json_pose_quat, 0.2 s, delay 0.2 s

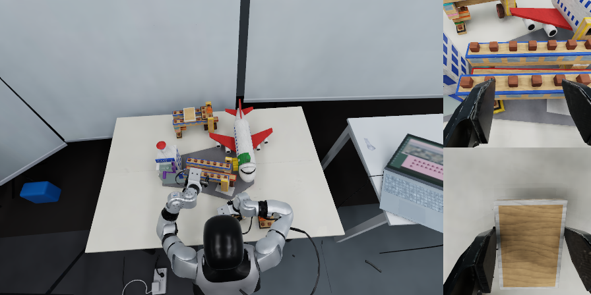R 213 -45 40, -9 25 -96, 97 23 -3, 63. L 368 84 194, 83 -24 -51, -28 -96 -1, 65. Camera -83 6 1153, 52 -3 -85, -9 -100 -2
{"right": {"position": [0.213, -0.045, 0.040], "rotation": [0.112, -0.616, -0.776, -0.071], "gripper": 0.063}, "left": {"position": [0.368, 0.084, 0.194], "rotation": [0.067, 0.859, -0.127, 0.491], "gripper": 0.065}}

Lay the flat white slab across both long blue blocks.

{"right": {"position": [0.214, -0.040, 0.042], "rotation": [0.105, -0.609, -0.782, -0.080], "gripper": 0.051}, "left": {"position": [0.368, 0.083, 0.194], "gripper": 0.066}}
